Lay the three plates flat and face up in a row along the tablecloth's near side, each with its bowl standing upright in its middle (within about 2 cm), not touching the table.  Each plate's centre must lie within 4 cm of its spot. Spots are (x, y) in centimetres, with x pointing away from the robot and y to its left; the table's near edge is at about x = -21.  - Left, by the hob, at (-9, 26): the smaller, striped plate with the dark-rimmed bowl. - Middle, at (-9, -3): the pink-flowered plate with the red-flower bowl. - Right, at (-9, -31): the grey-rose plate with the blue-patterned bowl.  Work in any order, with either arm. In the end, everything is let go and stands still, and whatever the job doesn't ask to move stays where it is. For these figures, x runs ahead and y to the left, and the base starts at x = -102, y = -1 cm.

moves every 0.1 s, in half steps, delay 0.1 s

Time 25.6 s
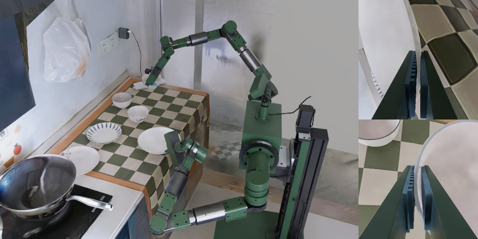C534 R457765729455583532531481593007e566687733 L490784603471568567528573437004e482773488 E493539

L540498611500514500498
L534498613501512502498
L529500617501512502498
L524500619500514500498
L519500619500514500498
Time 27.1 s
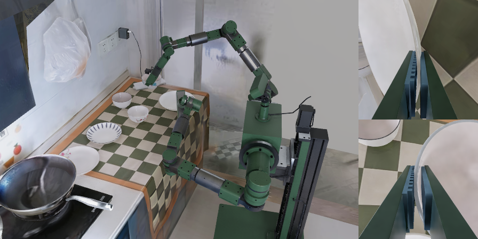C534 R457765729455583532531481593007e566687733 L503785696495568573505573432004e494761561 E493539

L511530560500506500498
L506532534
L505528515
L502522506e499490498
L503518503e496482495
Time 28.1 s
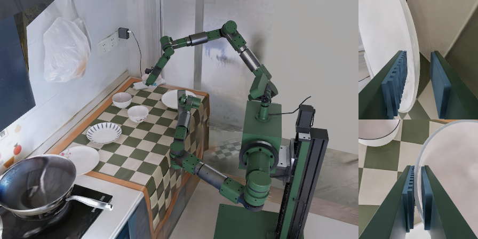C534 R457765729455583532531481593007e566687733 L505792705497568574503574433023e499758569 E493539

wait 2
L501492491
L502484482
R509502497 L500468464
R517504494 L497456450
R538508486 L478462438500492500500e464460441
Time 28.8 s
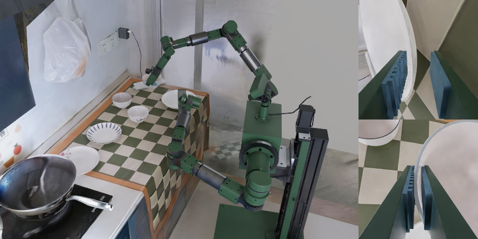C534 R459766728455583532531481593007e569685733 L505787698497568573503573432023e495756563 E493539

R556510480 L464472428500484500500e461460433
R579514472 L441484417501478502500
R594518466 L426494407500472500500
R599516467 L417498398498468501500
R599516467 L414496397498466501500
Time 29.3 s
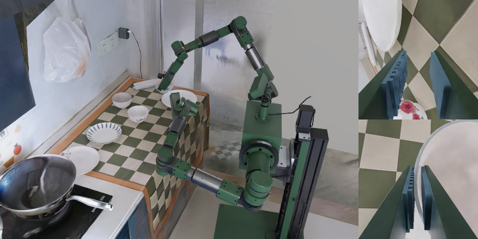C534 R480770720455583532531481593007e580679733 L490783676481568571519573434023e486750545 E493539

R583514472 L416496396498466501500
R567510478 L416498396498466501500
R543506484 L415496394500466500500
R524504491 L415496394500466500500
R511500496 L415496393498466501500
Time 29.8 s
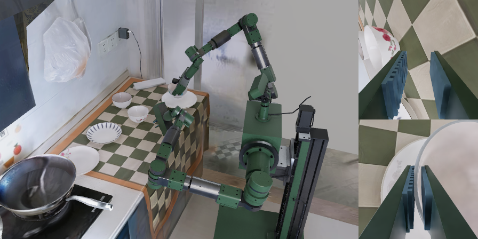C534 R496773715455583532531480593007e590675732 L468782648460569560539572443023e480749524 E493539

L416496396498466501500
L416498396499466498500
L418498396499466498500
L418496396500466500500
L417496394500466500500
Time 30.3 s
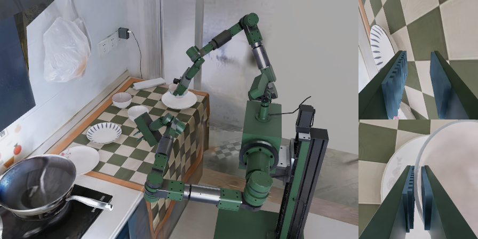C534 R496773715455583532531480593007e591674732 L445782620444570544556572458023e479749507 E493539

L420498395499466498500
L420498395499466498500
L423498398500468500500
L426498401500468500500
L436498417499474498500
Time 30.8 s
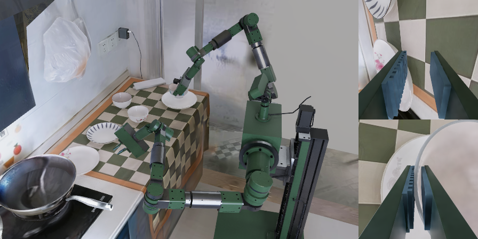C534 R496773715455583532531480593007e591674732 L424782593433570525566571476023e479749495 E493539

L452498437499480498500
L468498458500486500500
L480498473500492500500
L491500488
hold
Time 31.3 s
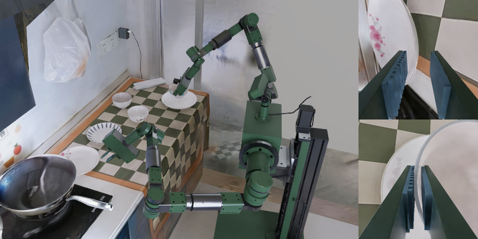C534 R496773715455583532531480593007e591674732 L416781582432571517569571484023e480749491 E493539

hold
hold
R499508504
R499516509499498498494
R500534511
R500550513
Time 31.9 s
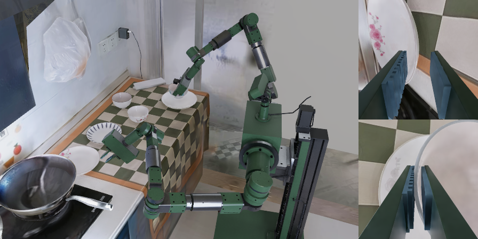C534 R496777717454583532530481593007e589675733 L416781582432571517569571484023e480749491 E493539

R501544508
R499530503
R500522500
R500518500
R500510500500500500530
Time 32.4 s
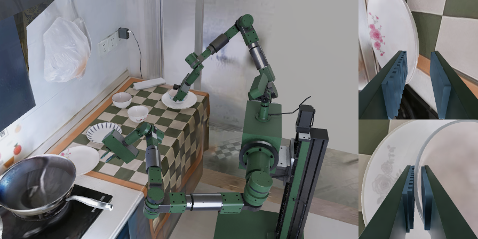C534 R496784717455583532530481593007e586677733 L416781582432571517569571484023e480749491 E493539

R500504500500500500530
R500500500500500500518
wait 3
R505490496
R511480494
R519466487
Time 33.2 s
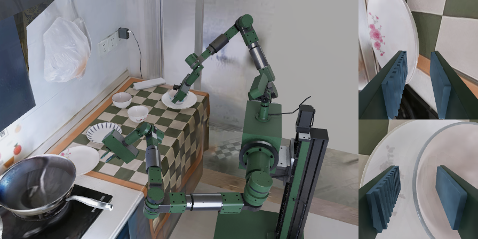C534 R496783717455583532530480593036e586676733 L416781582432571517569571484023e480749491 E493539

R524452479
R506456468499498503500
R488464462499494503500
R461482450500490500500
R438496439500488500500
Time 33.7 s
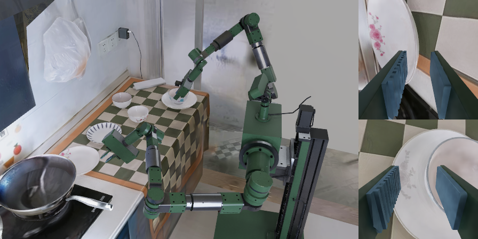C534 R496773709452583530527481594036e588674729 L416781583432571517569571484023e480749491 E493539

R420502427500484500500
R410504416500482500500
R407504414501482502500
R408506416501482502500
R411504418500482500500
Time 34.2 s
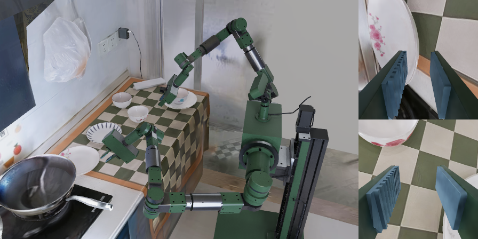C534 R472774687447582522511481597036e569679719 L416781583432571517569571484023e480749491 E493539

R413504419500482500500
R429506434500486500500
R442506445500488500500
R461502463500492500500
R477502477
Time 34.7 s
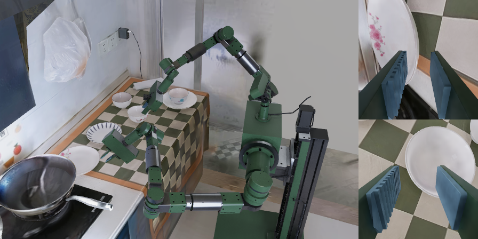C534 R454774671444582516499480598036e555685710 L416781583432571517569571484023e480749491 E493539

R490502491
R497502497
hold
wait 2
R496510499 L491506503
R489520500 L482514504
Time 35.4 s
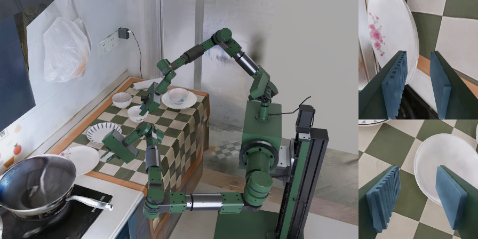C534 R452775670445582515498480598036e552688708 L415781582431571517569571484023e480750491 E493539

R480538503 L469530507
R470554505 L455544510
R472546506 L463540509
R479534506 L473530508
R484526504 L481522507
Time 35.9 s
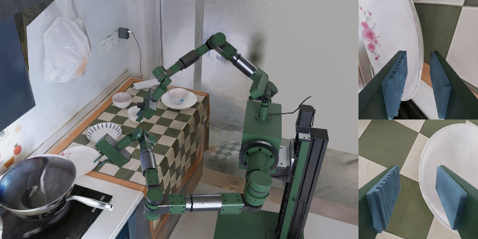C534 R446786671445582515498481598036e546693707 L406790584431571517569571484023e479754493 E493539

R488522502 L484520504
R492510503500498500464 L492510503498498501477
R498502501500498500464 L498502501498498501477
R500500500501500502480 L500500500500500500493
R500500500500500500494 L500500500
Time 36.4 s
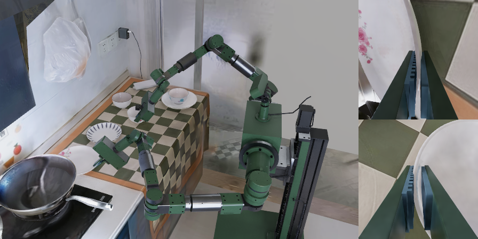C534 R444788671444582515498481598007e544695707 L404793585431571516569571484004e479755495 E493539

R498498501500500500494
R500498500500500500494
R500490500 L498490501
R500480500 L500480500
R499458503 L500454500
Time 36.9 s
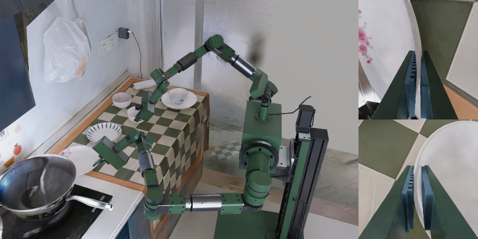C534 R445788671445582515497480598007e545694708 L404792584432572515570570484004e479754496 E493539

R496438506 L498432501
R489426523 L499426503
R484422538 L501428502
R481438547 L500446500
R479456552 L498464501
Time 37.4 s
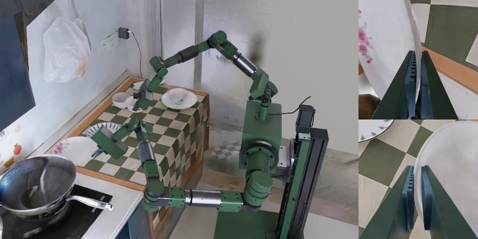C534 R441771677445582515497481598007e548692711 L404776584432571515570570484004e479746497 E493539

R484478538 L500484500
R488488526 L500494500
R493494511
R500498500
hold
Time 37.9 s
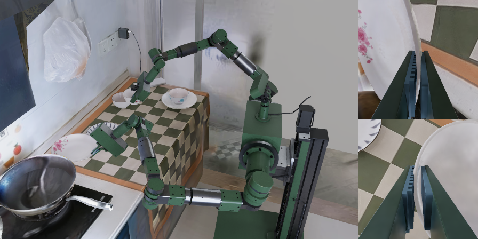C534 R439766684445582515498480598007e549692715 L404774584432571515570570484004e480744498 E493539

hold
hold
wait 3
L506500506500502500497
L515502512500504500497
L532504523500508500497
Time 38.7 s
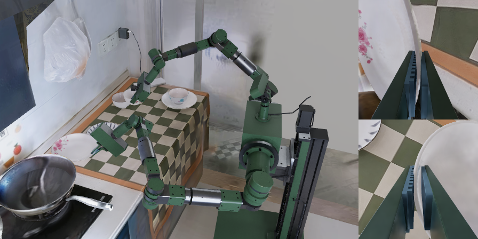C534 R439767684445582515497480598007e549692715 L405774585432571516569570483004e480745498 E493539

L546506532500512500497
L566508546500518500497
L580510556500522500497
L588512562500524500497
L595514568500526500497
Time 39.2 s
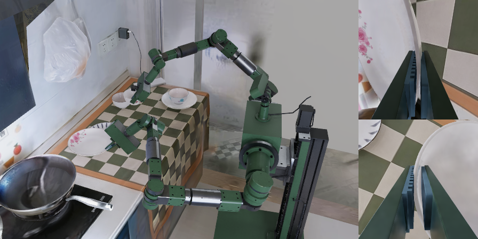C534 R439767684445582515497480598007e549692715 L423776598435571528565570471004e479746499 E493539

L597514569500526500497
L600512570500526500497
L600512570500526500497
L600512572500526500497
L598512571499526498497
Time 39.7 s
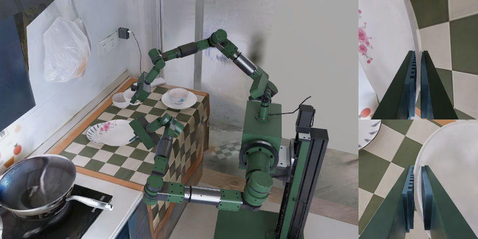C534 R439767684445582515497480598007e549692715 L450779617444571543556570456004e479747506 E493539

L600510570499526498497
L600512570500528500497
L600512570500528500497
L593514564500524500497
L591516563500524500497
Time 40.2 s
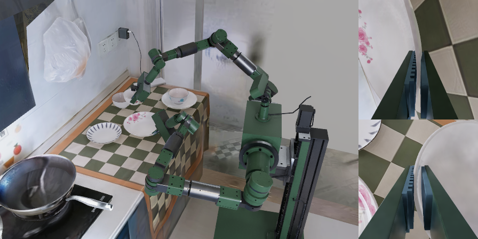C534 R439767684445582515497480598007e549692715 L476783635457571555544570444004e479748518 E493539

L568526548500518500497
L549536535500512500497
L528534520500508500497
L513530508
L503524503
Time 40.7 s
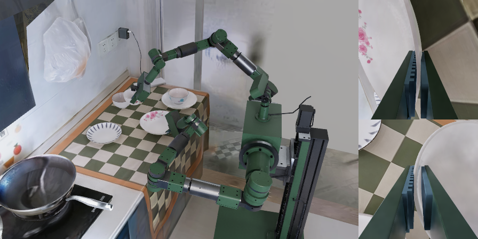C534 R439767684445582515497480598007e549692715 L488790644463571560538570440004e480751526 E493539

L501520502
L500510500500500500519
L502504499500500500519
L502502499500500500509
hold
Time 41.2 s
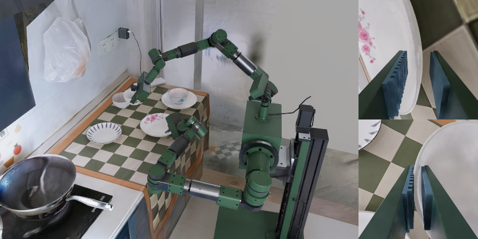C534 R439767684445582515497480598007e549692715 L488792644462571560537571440023e480753526 E493539

hold
hold
L504492492
L509482484
L516464473
L520450461
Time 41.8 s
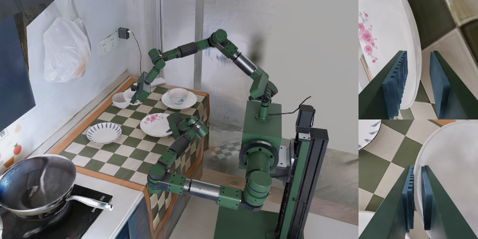C534 R439767684445582515497480598007e549692715 L490788641463571560537571440023e480751524 E493539

L500446466500498500500
L480444473500494500500
R506502494 L446454481500490500500
R512502487 L421466486500488500500
R527506473500496500494 L394480483500486500500
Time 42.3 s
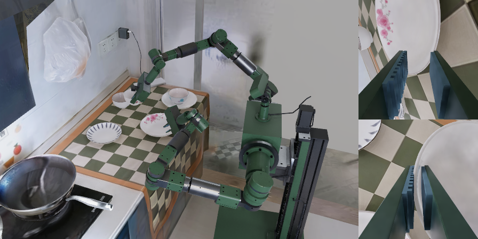C534 R440768683446583515498481598007e550691715 L482776634459571558541571442023e480744518 E493539

R540508462500494500494 L375490479500482500500
R559510447500492500494 L368498477500480500500
R570512434501492502494 L367502478500480500500
R578512427501490502494 L369510479500480500500
R581514424500490500494 L374518480500482500500
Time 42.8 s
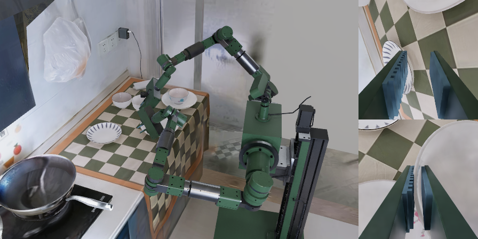C534 R456771668444582511491481598007e556685711 L447774629449570550550571451023e479746513 E493539

R579512425500490500494 L398530482500486500500
R575514430500490500494 L423534487500488500500
R562510442501492502494 L450530492500492500500
R548510455501494502494 L475522496
R532506469 L489512498
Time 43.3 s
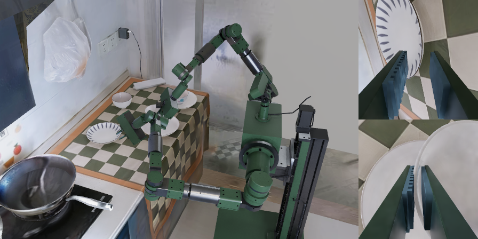C534 R475775651443582506484481597007e563678704 L428781626445570545554571456023e478750513 E493539

R519502482502498499494 L496504499
R510500492
hold
hold
hold
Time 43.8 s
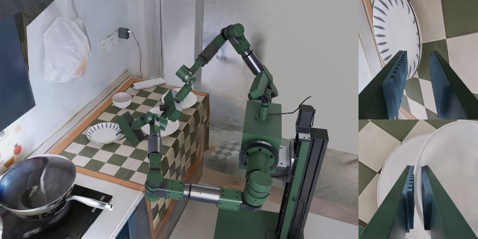C534 R477775648443582506483481597007e564677701 L428782626445570545554571456023e478750513 E493539

R497508503
R495518504
R497534503
R498548505
R499542504
R501532502
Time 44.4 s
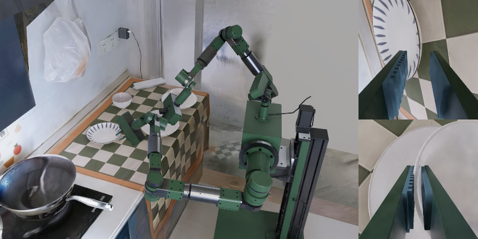C534 R476783649443582506483481597007e562678700 L428782626445570545554571456023e478750513 E493539

R500522500
R500518500
R500510500500498500530
R500504500500498500530
R500500500500500500518
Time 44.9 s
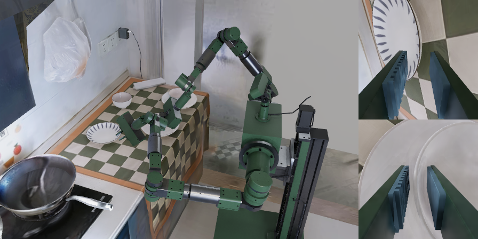C534 R476787649443582506482481596036e560679699 L428782626445570545554571456023e478750513 E493539

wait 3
R506490500
R515480499
R525460499
R533442499
R516438509498502501500
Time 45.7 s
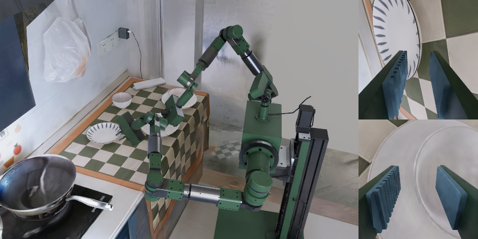C534 R480779649443582506482480596036e564677701 L428782626445570545554571456023e478750513 E493539

R496440518499504503500
R466454540499508503500
R443470555499510503500
R423486575499514504500
R410492586500514506500
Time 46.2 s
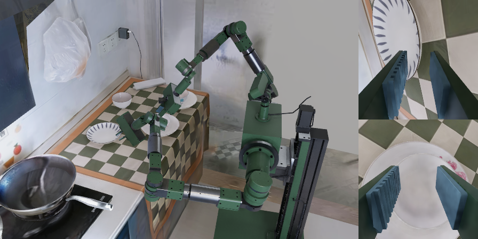C534 R470769660441580509490481598036e566677708 L428782626445570545554571456023e478750513 E493539

R405496592500514506500
R404500592499516504500
R404504592499516504500
R405504590499514504500
R405510592499514504500
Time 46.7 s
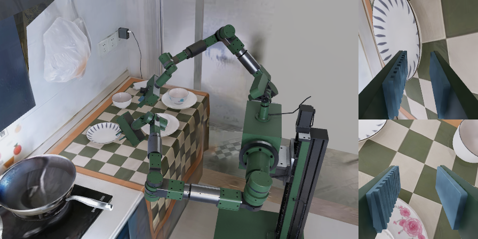C534 R444768685439577518504481598036e555687715 L428782626445570545554571456023e478750513 E493539

R409518590499516504500
R423528575499514504500
R438536558499510504500
R462532537
R481524519
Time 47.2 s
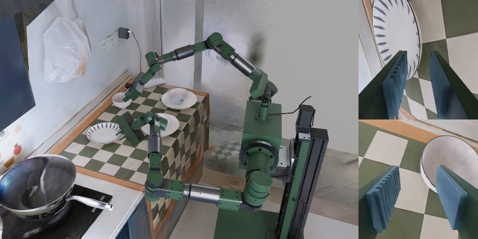C534 R426775704438575524515482597036e546697718 L428782626445570545554571456023e478750513 E493539

R492512507
R497502503
hold
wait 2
R494510502 L494506506
R488518507 L490514512
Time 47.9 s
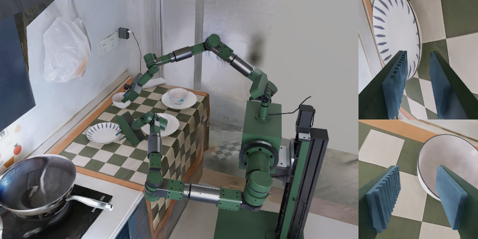C534 R424777705438575524515481597036e542701718 L426783627445570545554571456023e478752515 E493539

R473534514502502499500 L480528522
R464546519 L470538528
R469544515 L475536524
R476532511 L481530519
R481524507 L486522514
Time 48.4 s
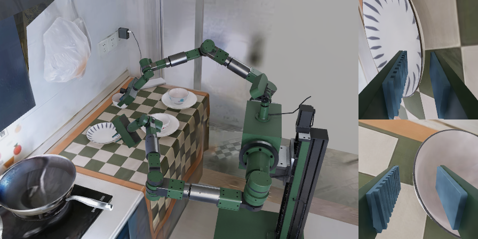C534 R417785709438575525516481597036e538707718 L421790632445570545554571456023e479755519 E493539

R485520505 L489518510
R492510503500500500464 L493510505500498500478
R498504501500500500464 L499502503500498500478
R498500501500500500480 L500500500500500500493
R500498500500500500493
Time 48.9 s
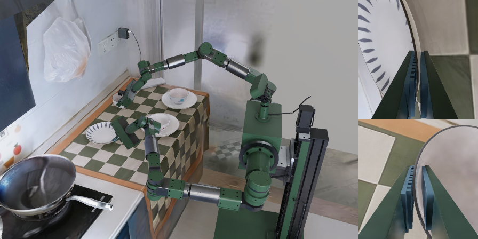C534 R415788710438575525516481597008e536710717 L419793633444570544555571456004e479756521 E493539

R500500500500500500493
R500500500500500500493
R500490500 L500490500
R500480500 L500480500
R500462500 L500466500
R500444500 L498450501
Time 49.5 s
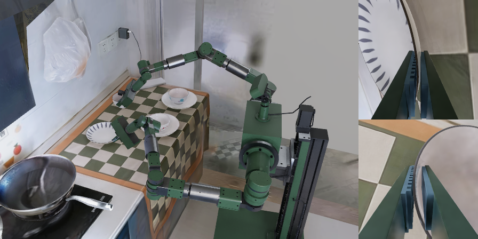C534 R416785709439575525516481597008e536710717 L419791633445571544555570455004e479755521 E493539

R498436501 L499460503
R498436501 L501472502
R500456500 L500486500
R499472498 L500494500
R499488498
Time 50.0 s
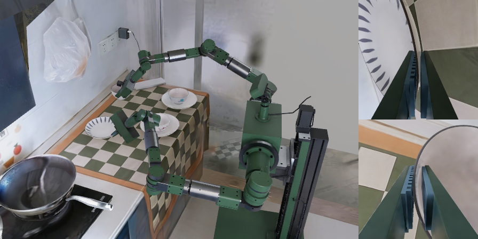C534 R415773710439575525516481597008e538706716 L419784633445571544555571456004e479751522 E493539

R500496500
hold
hold
L505500492
L512500485
L527500469
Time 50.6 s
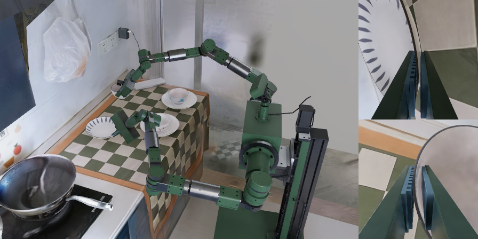C534 R415772710439575525516481597008e538706716 L421784632445571544555571455004e479751519 E493539

L539500454500498500497
L555500435
L568500422500496500497
R503500490 L576500417
R507500483500498500493 L576500411500496500497
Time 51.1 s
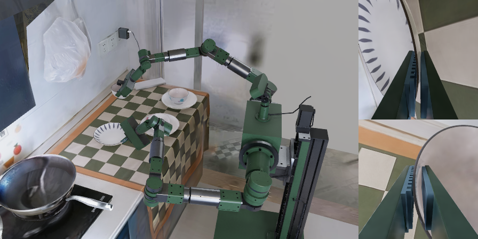C534 R415772709439575525516481597008e539705716 L437785615444571543556570456004e479752503 E493539

R512500462500494500493 L575502409
R516500445500492500493 L577502413501496502497
R523500422500488500493 L576502415
R527500403500484500493 L574504416500496500497
R531502391500484500493 L558518436
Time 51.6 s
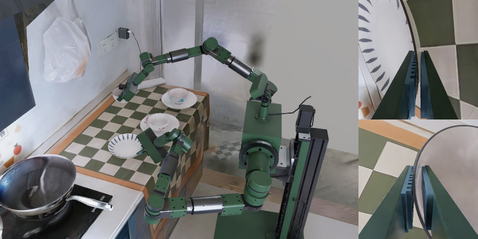C534 R420772692437575519507481598008e540701711 L458785592443571541558571459004e481755485 E493539

R534502383500484500493 L542528453
R535500379501482502493 L524530472
R534502381501482502493 L510528488
R536502381500482500493 L505522496
R535502385500484500493 L502518499
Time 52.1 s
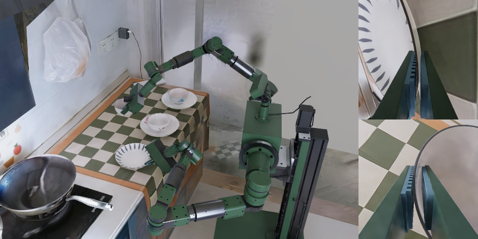C534 R430773661435575509491481598008e542696701 L465792585443571541558571459004e483759478 E493539

R533502386500484500493 L500510500500498500519
R533502386500482500493 L499504498500498500519
R534502383500482500493 L507494495500500500509
R533502386500484500493 L514484491
R533502386500484500493 L525470480
